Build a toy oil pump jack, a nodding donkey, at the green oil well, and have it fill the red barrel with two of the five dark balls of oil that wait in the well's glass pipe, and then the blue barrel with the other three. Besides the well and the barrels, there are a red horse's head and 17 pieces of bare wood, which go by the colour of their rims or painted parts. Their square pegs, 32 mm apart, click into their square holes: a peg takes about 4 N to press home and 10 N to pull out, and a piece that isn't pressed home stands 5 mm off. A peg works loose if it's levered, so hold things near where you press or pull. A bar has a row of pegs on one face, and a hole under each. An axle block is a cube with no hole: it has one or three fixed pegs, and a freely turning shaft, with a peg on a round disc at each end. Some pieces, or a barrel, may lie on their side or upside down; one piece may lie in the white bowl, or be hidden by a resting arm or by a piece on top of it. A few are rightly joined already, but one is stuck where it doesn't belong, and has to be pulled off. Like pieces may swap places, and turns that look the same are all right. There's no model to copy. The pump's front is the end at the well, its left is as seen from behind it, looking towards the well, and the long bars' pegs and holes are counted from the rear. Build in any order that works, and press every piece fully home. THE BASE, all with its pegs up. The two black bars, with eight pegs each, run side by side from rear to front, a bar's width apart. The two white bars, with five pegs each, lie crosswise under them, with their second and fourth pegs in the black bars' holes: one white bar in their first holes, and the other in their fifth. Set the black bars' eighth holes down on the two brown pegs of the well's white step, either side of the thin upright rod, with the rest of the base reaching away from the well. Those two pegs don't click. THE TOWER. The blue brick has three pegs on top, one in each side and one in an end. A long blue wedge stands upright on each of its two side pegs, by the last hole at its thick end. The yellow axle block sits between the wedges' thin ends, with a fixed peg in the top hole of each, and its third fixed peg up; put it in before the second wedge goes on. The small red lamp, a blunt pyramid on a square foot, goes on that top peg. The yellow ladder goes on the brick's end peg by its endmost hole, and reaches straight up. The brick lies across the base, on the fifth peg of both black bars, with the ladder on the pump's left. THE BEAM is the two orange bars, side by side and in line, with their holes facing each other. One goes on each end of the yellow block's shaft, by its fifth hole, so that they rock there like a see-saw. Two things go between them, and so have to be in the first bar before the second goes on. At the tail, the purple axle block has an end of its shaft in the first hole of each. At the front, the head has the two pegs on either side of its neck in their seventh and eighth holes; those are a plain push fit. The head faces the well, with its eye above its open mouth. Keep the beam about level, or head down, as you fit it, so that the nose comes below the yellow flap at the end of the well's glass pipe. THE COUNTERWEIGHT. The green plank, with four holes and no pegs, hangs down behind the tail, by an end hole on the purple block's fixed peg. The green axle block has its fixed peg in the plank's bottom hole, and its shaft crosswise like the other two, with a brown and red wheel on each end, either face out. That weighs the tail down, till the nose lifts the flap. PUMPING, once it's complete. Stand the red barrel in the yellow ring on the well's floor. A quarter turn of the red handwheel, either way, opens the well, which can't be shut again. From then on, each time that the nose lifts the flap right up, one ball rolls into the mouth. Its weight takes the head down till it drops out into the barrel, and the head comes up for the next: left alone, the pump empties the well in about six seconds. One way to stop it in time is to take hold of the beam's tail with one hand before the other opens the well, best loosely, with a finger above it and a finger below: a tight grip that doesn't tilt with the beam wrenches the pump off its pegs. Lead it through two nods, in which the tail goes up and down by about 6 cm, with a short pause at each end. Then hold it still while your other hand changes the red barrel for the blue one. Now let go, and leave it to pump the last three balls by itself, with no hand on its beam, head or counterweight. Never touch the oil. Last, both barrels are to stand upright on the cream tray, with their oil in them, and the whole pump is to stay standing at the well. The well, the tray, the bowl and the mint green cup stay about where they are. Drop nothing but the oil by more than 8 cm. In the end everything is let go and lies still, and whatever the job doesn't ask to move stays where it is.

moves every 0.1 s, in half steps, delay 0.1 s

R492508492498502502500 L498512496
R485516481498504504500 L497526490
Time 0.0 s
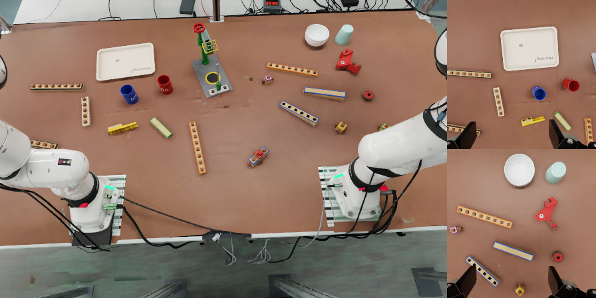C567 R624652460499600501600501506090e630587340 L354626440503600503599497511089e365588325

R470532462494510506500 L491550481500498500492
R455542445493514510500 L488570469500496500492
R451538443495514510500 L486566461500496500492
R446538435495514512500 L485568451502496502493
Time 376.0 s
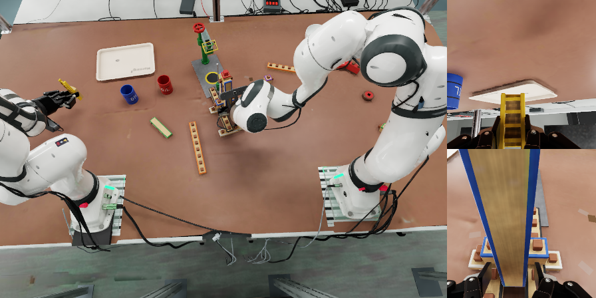C567 R502740405475571566593500536058e593604357 L333726413535550579409500541032e351589322

R504494498
R504494498
R502494496
R502494496
R502494496
R502494496
R504494498
R504494498
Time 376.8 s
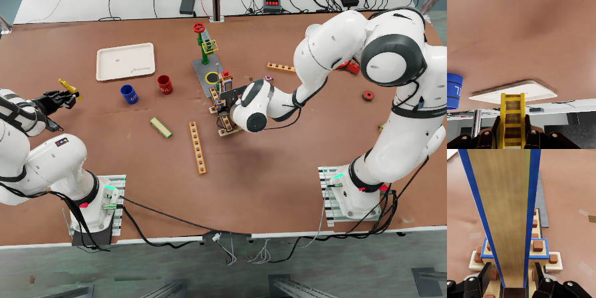C567 R501740405475571566593500536058e593604357 L333726413535550579409500541032e351589322

R504496498500500498460
R504496498500500498460
R504496498500500498460
R506496498500500498460
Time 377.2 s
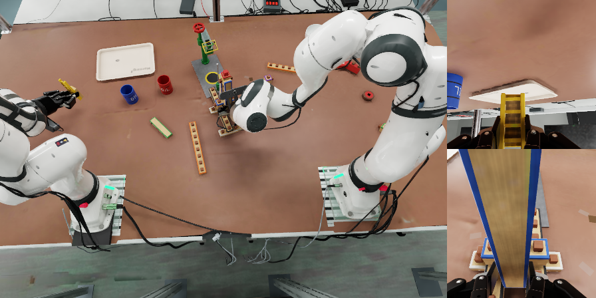C567 R501740405475571566593500536037e593604357 L333726413535550579409500541032e351589322

R504496498500500498468
R504496498500500498469
R504496498500500498469
R504496498
R504496498
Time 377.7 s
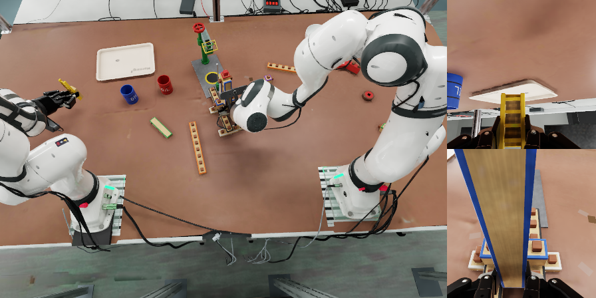C567 R502740405475571566593500536032e593604357 L333726413535550579409499541032e351589322

R502496498
R502498498
hold
hold
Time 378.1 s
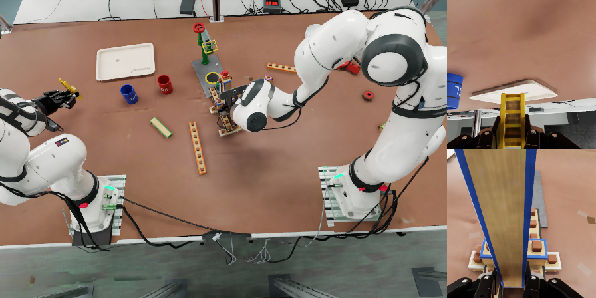C567 R502739405475571566593499536032e593604356 L333726413535550579409499541032e351589322

hold
hold
hold
hold
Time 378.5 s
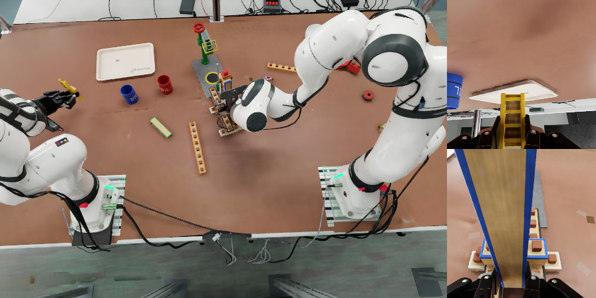C567 R502739405475571566593499536032e593604356 L333726413535550579409499541032e352589322

L512496507500502500490
L525492513500506500490
L551484527500510502490
L570476538500514502490
L570470540500512504490
L571464546500510504490
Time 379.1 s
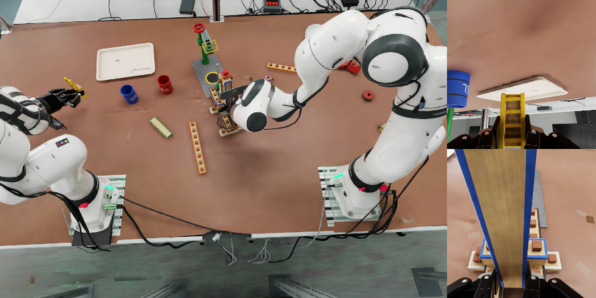C567 R502739405475571566593499536032e593603356 L340725415540549577412499547032e353589323

L569460548500508504490
L573458550498508504490
L554464539
L556468539496504502490
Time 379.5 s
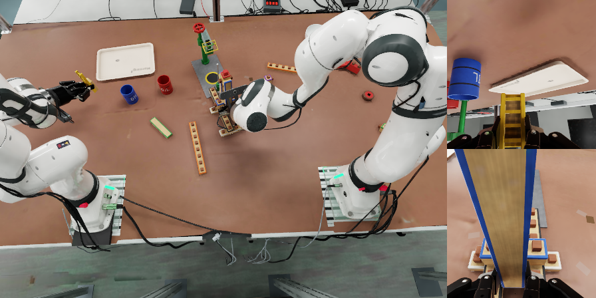C567 R502739405475571566593499536032e593603356 L352722421546549574416497554032e357588322

L562470540496506502490
L574470542496508502490
L556476537
L562480534496502502490
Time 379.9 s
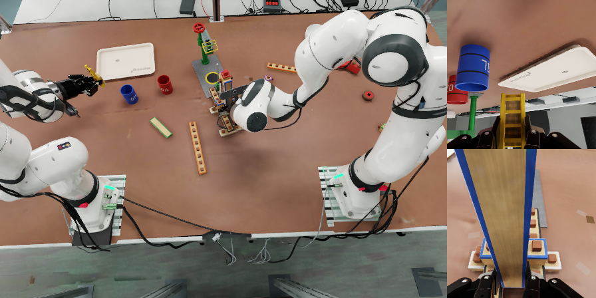C567 R502739405475571566593499536032e593603356 L362719425551549571420496560032e360588322

L566482530498504500490
L580484529498506500490
L563486526
L567488526496504502490
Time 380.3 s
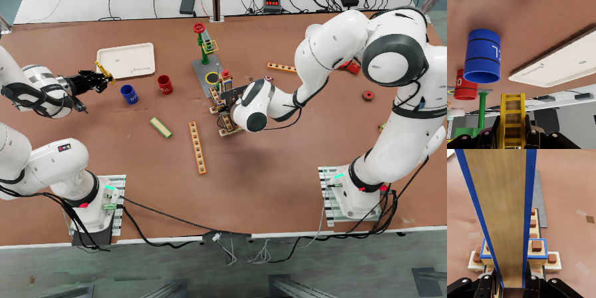C567 R502739405475571566593499536032e593603356 L373717428555549568424496564032e363588322

L571490526496504502490
L585492527496506502490
L567494524
L571496522496504500490
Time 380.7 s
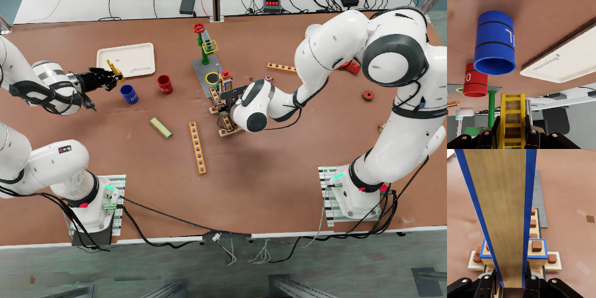C567 R502739405475571566593499536032e593603356 L384717429558549565428495569032e365588323

L575500522496504500490
L587502523496506500490
L569506522
L573510516496506500490
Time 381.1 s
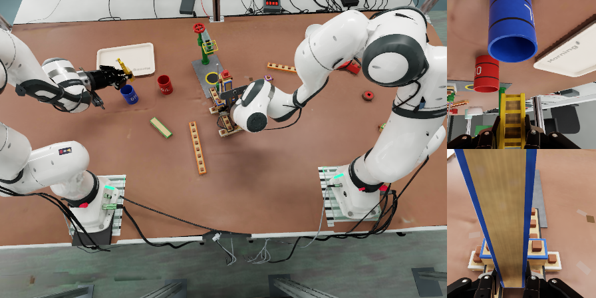C567 R502739405475571566593499536032e593603356 L396716430562549562431495573032e367588323

L577516513496506500490
L589520511496508500490
L571522512496504502490
L576524510496506502490
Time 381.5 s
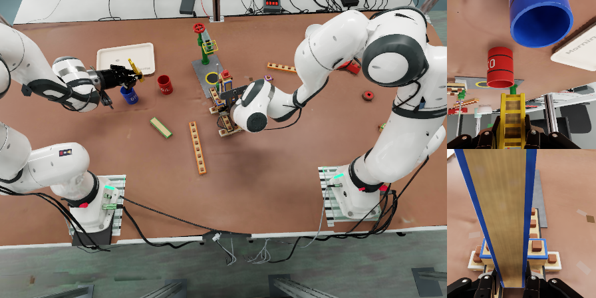C567 R502739405475571566593499536032e593603356 L407716429565549558436495576032e369588324

L578524509496506502490
L590526505496508500490
L574524506
L578526505496506502490
